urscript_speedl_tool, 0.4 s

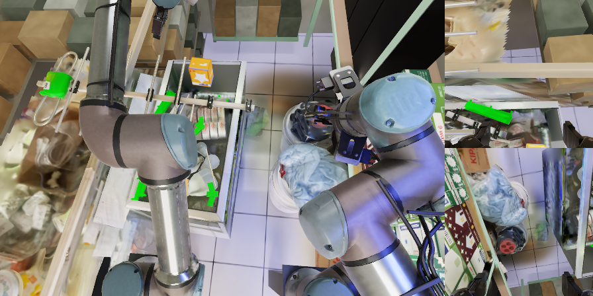R 235 581 307, 10 91 40, -96 -3 29, 88. L -252 657 731, -37 93 5, 17 1 99, 87. Camera 984, -6 92 39, 100 6 0

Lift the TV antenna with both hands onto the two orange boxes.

speedl(in_tool([0.031, 0.267, 0.057, 0.24, 0.20, 0.88]), a=5) # right
rq_move(0) # right
speedl(in_tool([0.186, -0.201, 0.022, -0.04, -0.52, -0.05]), a=5) # left
rq_move(0) # left
